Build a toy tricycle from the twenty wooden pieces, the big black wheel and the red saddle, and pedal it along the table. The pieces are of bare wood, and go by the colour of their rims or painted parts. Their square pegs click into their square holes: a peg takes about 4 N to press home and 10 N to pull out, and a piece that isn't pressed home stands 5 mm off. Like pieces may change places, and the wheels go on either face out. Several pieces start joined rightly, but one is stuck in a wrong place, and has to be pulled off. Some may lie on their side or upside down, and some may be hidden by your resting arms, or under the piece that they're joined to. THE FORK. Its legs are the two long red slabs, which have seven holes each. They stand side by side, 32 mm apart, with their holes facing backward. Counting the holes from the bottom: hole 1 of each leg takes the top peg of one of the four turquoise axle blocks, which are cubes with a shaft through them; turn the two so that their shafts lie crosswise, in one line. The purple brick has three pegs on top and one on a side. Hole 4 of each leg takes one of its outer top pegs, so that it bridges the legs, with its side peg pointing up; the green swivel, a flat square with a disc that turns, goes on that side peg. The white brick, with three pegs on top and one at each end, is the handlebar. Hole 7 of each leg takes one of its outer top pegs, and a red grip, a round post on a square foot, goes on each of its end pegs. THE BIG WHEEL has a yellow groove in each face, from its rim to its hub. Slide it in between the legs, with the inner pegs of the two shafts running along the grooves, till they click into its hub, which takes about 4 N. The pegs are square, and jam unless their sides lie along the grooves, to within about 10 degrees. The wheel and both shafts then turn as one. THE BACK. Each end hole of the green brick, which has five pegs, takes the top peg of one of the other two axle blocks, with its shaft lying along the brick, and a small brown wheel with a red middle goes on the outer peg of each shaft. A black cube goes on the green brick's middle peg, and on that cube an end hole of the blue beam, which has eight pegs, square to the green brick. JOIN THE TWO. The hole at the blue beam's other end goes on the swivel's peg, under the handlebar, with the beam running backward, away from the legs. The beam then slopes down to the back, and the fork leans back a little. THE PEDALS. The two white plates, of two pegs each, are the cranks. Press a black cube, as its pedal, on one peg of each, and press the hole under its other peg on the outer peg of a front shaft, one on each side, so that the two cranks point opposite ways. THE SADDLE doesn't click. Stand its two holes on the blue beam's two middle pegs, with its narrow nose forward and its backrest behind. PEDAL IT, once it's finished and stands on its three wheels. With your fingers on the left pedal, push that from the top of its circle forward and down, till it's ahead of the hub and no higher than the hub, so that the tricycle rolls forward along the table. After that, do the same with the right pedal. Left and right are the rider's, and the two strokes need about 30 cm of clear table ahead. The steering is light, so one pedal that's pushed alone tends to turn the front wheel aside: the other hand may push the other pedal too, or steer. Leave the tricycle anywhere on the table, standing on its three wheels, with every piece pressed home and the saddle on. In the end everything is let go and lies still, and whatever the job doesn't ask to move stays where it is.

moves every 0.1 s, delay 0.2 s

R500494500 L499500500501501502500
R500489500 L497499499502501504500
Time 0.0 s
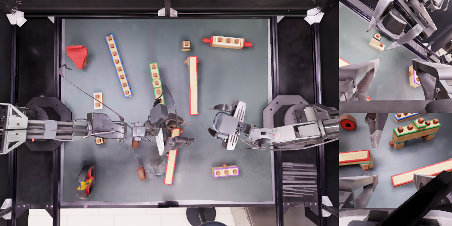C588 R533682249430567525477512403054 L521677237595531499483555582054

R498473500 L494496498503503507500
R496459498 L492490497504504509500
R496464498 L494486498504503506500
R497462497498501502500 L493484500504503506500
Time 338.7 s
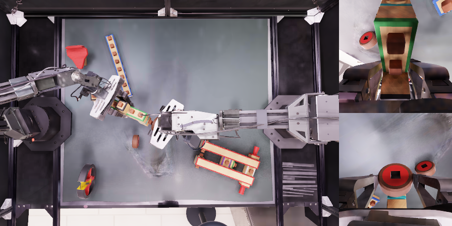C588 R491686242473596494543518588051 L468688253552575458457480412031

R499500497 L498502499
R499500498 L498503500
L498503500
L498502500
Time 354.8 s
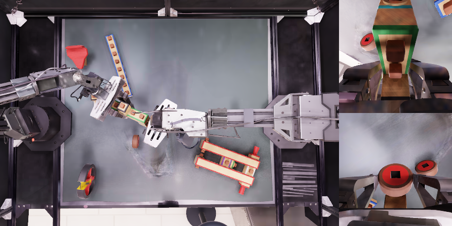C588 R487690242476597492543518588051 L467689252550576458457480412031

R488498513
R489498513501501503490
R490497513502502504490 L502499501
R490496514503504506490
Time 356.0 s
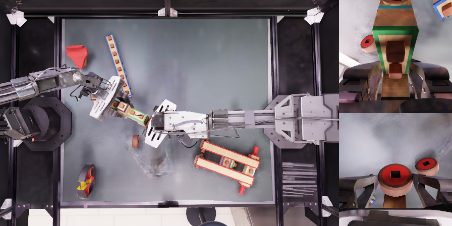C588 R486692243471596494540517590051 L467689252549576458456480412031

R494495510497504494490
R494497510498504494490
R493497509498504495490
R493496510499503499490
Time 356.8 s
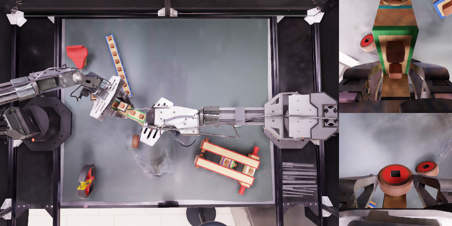C588 R486691243482598490542517589051 L467689252550576458457480412031

R494495510502502504490 L501499499
R495494509502502503490 L501499498
R495495510501502503490 L502499499
R495495509501502503490
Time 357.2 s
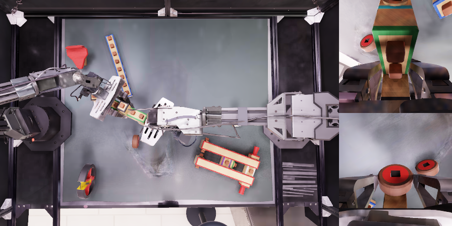C588 R486691243478597491542518589051 L467689252550576458456480412031

R495494509501502503490 L501499499
R495494509501502503490 L502499499
R495494509501502503490 L501499498
R497493507501502503490 L501499499
R498493505501502503490 L501499499
R499493504501502503490 L502499499
R501492501
R501491499
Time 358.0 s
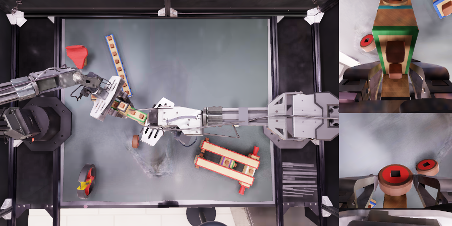C588 R486691243478597491542518589051 L467689252550576458457480412031

R501491499
R502492496
R503491494
R503492494
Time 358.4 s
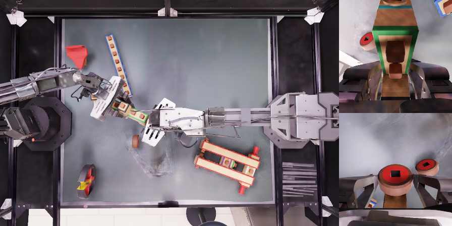C588 R486691243477597492543518588051 L468689252551575458457480412031

R504491492 L498501501
R505491491 L498502501
R505491490 L497503501
R504493490 L496504501
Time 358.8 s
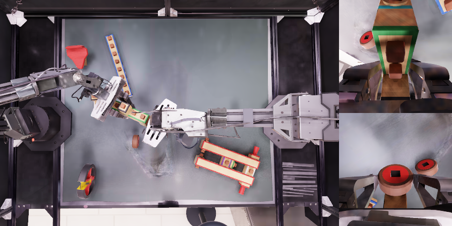C588 R487690243476597492544518588051 L468688252551575458457480412031

R503492491 L496504502
R503494492 L496504502
R503494492 L495505502
R503493492 L496504502
R503493492 L496504502
R503493492 L495505502
R503494492 L496504502
R503493492 L496504503
R503494492 L496504502
R502493492 L495505502
R503494492 L495505502
R502495494500499500514 L495505502
R501497497 L495505502
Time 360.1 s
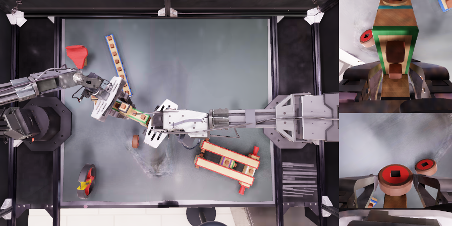C588 R487689242475597493544518588051 L469688251552574458457480412031

R500498499 L495505502
R499497499 L496504502
R499497498 L497503501
R499497498 L498502501
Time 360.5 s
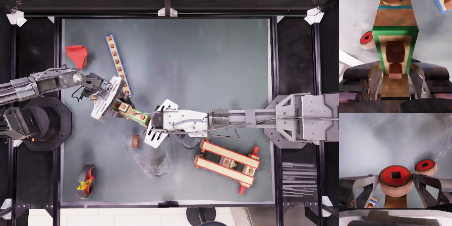C588 R488689242476597493544518588053 L468688251551575458456481412031

R499497498
R499498498
R499497498
R499497499
R499498498
R499497499
R499498499
R499498499
R499497499
R499497499
R499497499
R499497498
R499497499
R499497499
R498497498
R498498498
R499498499
R499498499
R498498499
R498498499
R498498499
R499498499
R498498499
R500494499
R500491499
R503480500
R504471500
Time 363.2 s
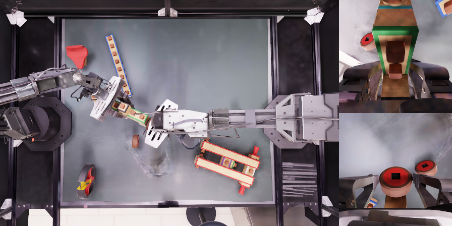C588 R488689242476597493544517588053 L467689252551575458457480412031

R505463501 L508501501501499501490
R504460502 L516503501502498501490
R507465502 L529504503505498501490
R511470502501500502500 L538505502507498500490
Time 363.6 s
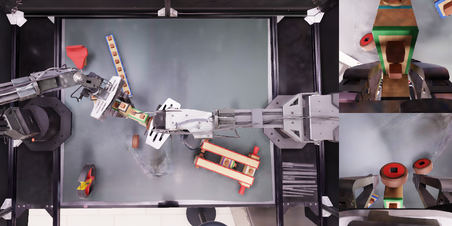C588 R490682242477597493543517589053 L468690252550576459459479411031

R512475503502500502500 L541505502507498500490
R521484504504500502500 L543504502507497499490
R529493504505499502500 L544504502507497498490
R534497504505499502500 L546504502508497498490
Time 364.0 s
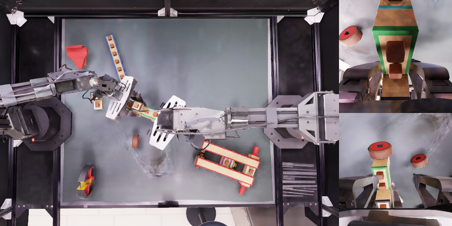C588 R493672244475597494543517589053 L479693254550579466463484409031

R524500500503499501500 L533500501506499498490
R527501499504498502500 L532500501506500497490
R535503500505497502500 L536500502506499496490
R540503502506497502500 L541501502507498496490
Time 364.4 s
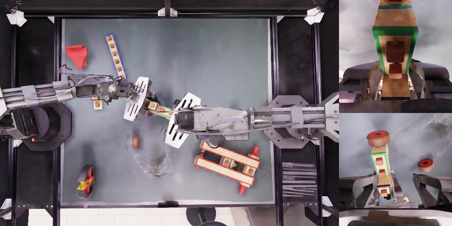C588 R503670246473596499542513590053 L492696256552581473466491406031

R541503503507496502500 L533500499505499496490
R542504503507496502500 L525499498504500496490
R541504503506495502500 L519499499503500497490
R539509502506495502500 L514500498502500497490
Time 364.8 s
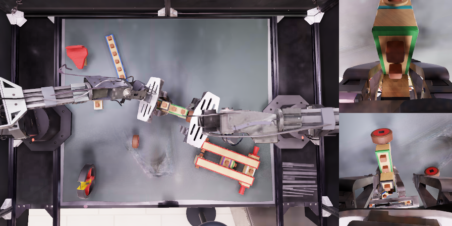C588 R516669248469595505538508592053 L502699257554582479469497405031

R536513503505495501500 L509501497502501497490
R531514502505495500500 L507501497502501497490
R520512500503497499500 L505499496
R512517499502498499500 L503500496
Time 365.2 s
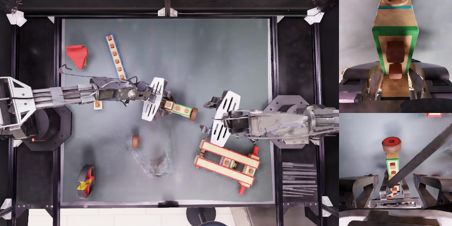C588 R529670250464593509534503594053 L505701258555581481470498404031

R507520499 L502501495
R506522499 L502501495
R506520498501499498500 L501502495
R505517499 L501501494
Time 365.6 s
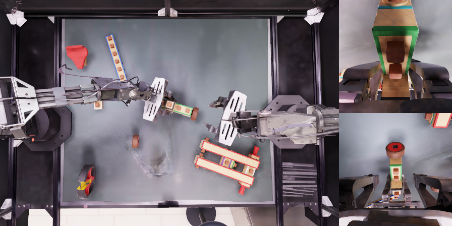C588 R533673251463592511531502595053 L506703258556581482471499404031

R504515498 L501500495
R503515498 L501501495
R502516498 L500503495
R502517498 L500503495
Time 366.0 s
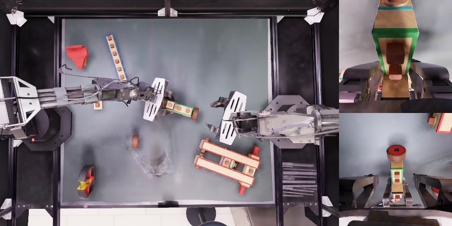C588 R534677251463592511531501595053 L506703258557580482471499404031

R502515498 L500502495
R502513498500499497500 L500500495
R502512498500499497500 L499501495
R502511498500499497500 L499501495
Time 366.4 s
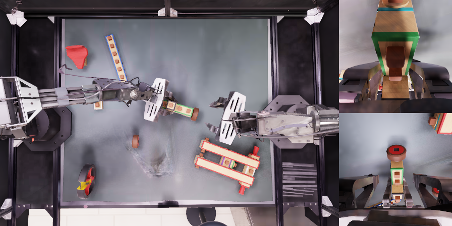C588 R534678251462592511531501595053 L507704258557580482471499404031

R502511499501499497500 L499501495
R502511498501499496500 L499501495
R502510498500499497500 L499501495
R502511498500499497500 L499501495
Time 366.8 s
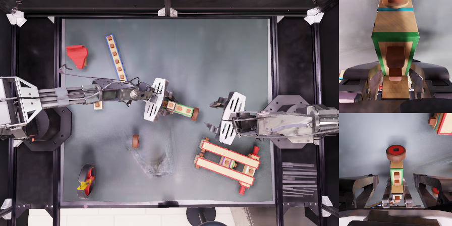C588 R534679251462592511531501595053 L507704258557580482471499404031

R502509498 L499501495
R502509498500500497500 L499501495
R502510498500500497500 L499501495
R502509499501499497500 L499501495
R502509498500499497500 L499501495
R502510498500499497500 L499501495
R502509498500500497500 L498501495
R502510499501500497500 L499502495
R502509499501499497500 L499501495
R502510498500499497500 L499501495
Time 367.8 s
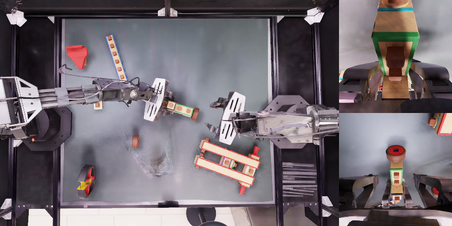C588 R534679251462592511531501595053 L507704258557580482471499404031

R502510498500499497500 L499501494
R502510498500500497500 L499501495
R502510498500499497500 L499501496
R502510498500499497500 L499501496
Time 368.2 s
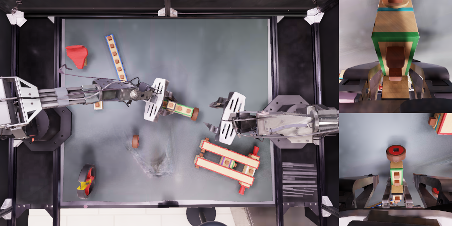C588 R534679251462592511531501595053 L507704258557580482471499404031

R502510498500500497500 L499501495
R502510499501499497500 L499501495
R502510499501499497500 L498502495
R502510498500499497500 L499501495
R502509498500500497500 L499501495
R502510498500500497500 L499501496
R502510498500499497500 L499501497501502501517
R502510498500499497500 L500500499501502501517
R502510498500500497500 L500500499501502500515
R502510499501500497500 L502496499
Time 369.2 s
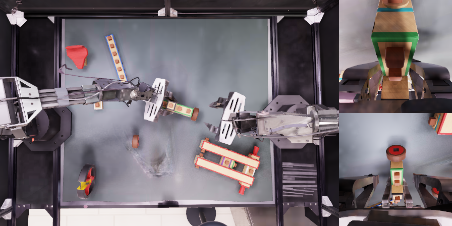C588 R534679251462592511531501595053 L507704258557580482471499404032

R502510499501499497500 L503496500
R502510498500499497500 L502495500
R502510497500499497500 L502495500
R502510498500499497500 L502495500
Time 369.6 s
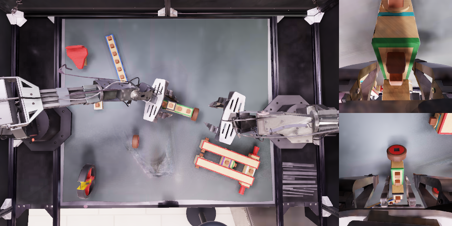C588 R534679251462592511531501595053 L506705258556581481470499405047

R503510498500499497500 L502496500
R502510498500499497500 L502496500
R502510498500500497500 L502495500
R502510499501500497500 L502496500
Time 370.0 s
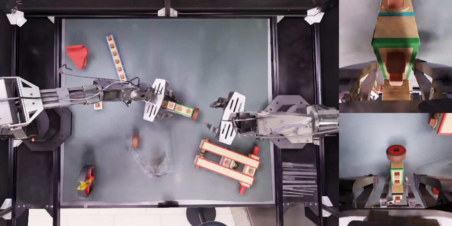C588 R534679251462592511531501595053 L506705258556581481469499405047

R502510498500499497500 L502495500
R502510498500499497500 L502496500
R502510498500499497500 L502496500
R502510498500499497500 L502496500
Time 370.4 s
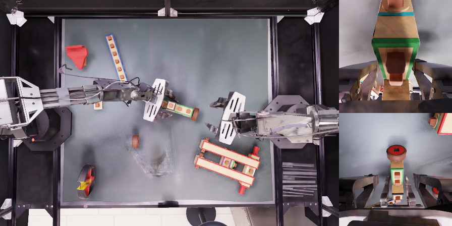C588 R534679251462592511531501595053 L506705258556581481469499405047

R502510499501499497500 L502495499
R502510499501500497500 L502496500
R502509498 L502496500
R502510498500499497500 L502495500
R502509498500499497500 L502496500
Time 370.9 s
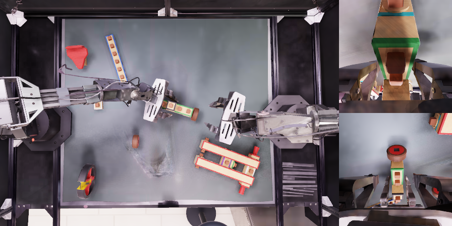C588 R534679251462592511531501595053 L506705258556581481469499405047

R503510499500500497500 L502496500
R502510498500499497500 L502496500
R502510498500499497500 L501496500
R502509499500500497500 L502495500
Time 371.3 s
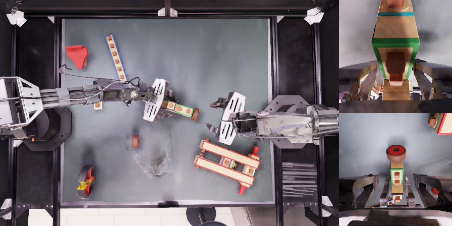C588 R534679251462592511531501595053 L506705258556581481469499405047

R502510499500500497500 L501496500
R502509499500500497500 L502495500
R502509499501499497500 L499492501
R502509499501499497500 L496489502
R502510499500500497500 L489480504
R502510499500500497500 L483474505
